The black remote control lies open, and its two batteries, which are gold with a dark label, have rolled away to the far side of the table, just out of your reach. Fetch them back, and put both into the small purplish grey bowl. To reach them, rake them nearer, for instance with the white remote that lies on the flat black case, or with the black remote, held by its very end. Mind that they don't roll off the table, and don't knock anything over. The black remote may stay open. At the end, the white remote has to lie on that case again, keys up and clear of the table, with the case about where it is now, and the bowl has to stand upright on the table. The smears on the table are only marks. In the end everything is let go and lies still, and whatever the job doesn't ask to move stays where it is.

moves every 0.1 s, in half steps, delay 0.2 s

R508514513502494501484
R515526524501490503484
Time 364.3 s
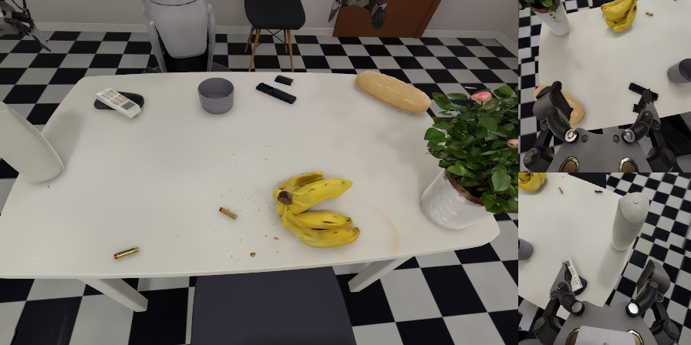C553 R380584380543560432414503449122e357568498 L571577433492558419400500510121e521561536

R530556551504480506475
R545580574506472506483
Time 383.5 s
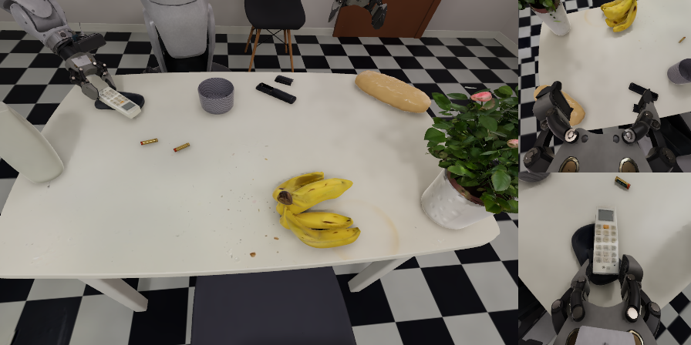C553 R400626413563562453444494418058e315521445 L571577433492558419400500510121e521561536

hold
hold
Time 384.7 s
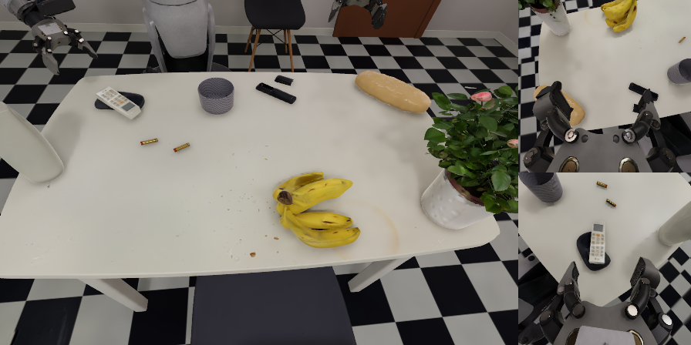C553 R391605412563562453444495417099e308501463 L571577433492558419400500510121e521561536

hold
hold
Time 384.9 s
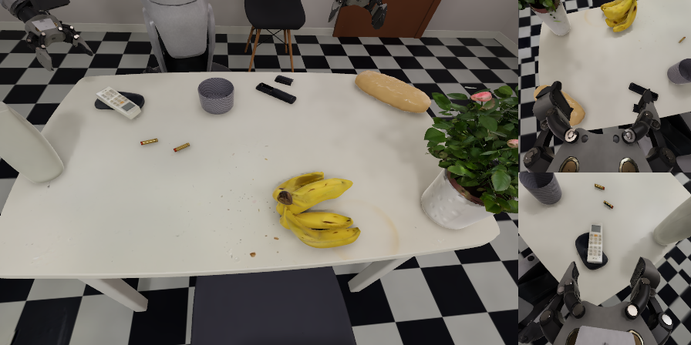C553 R389602411563562453444494418099e308499466 L571577433492558419400500510121e521561536

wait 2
L484506490503504499484
L468512482503506497484
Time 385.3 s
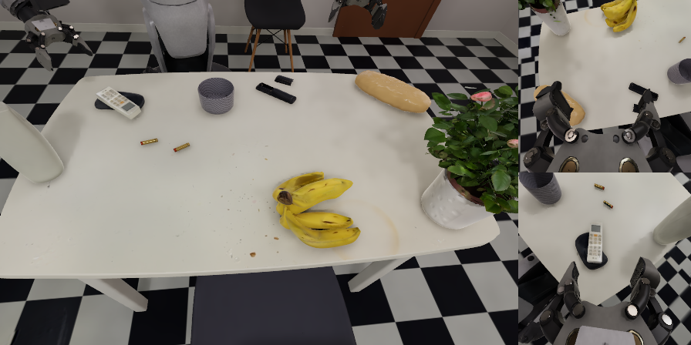C553 R389602411562562453444494418099e308499466 L571577433492558419400500510121e521561536

L433526461508514496473
L405536446510520495481e512494502
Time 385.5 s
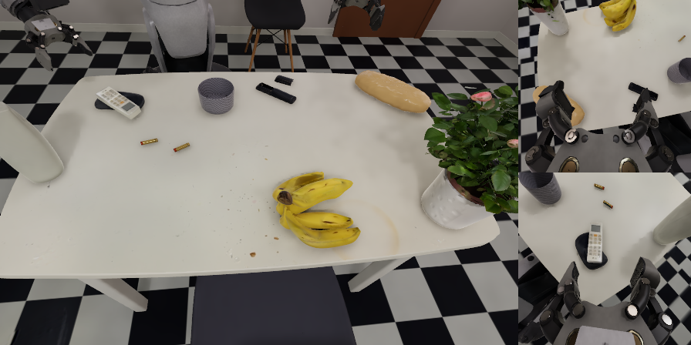C553 R389602411562562453444494418099e308499466 L570578433492559420401500510115e521561536

L385540435511524493472e522492499
L380548437513526492481
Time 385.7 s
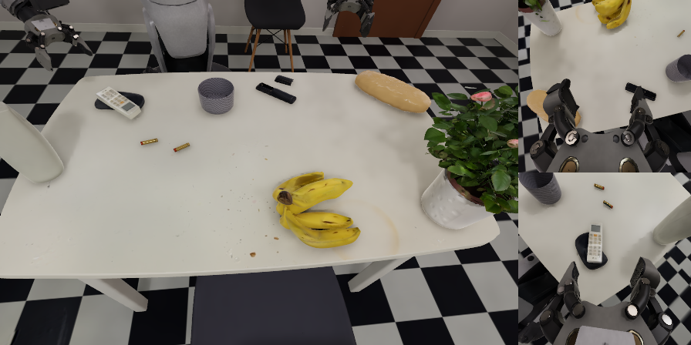C553 R389602411562562453444494418099e308499466 L562581428489562422401502516095e520562534

L377546434513528492473
L378542432513528492482
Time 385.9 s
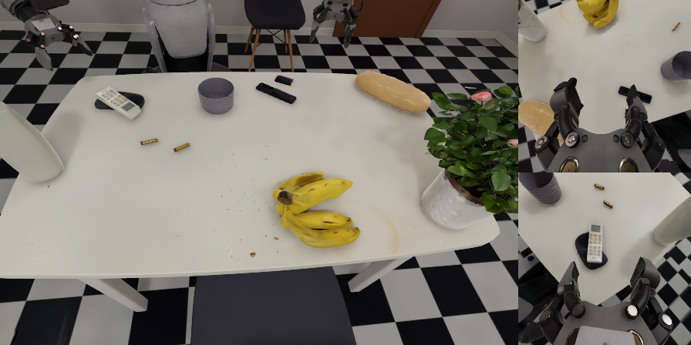C553 R389602411562562453444494418099e308499466 L551586422484566427403504524077e522562534

L378542430513526494477e518512438
L380542431513526494486e515510429
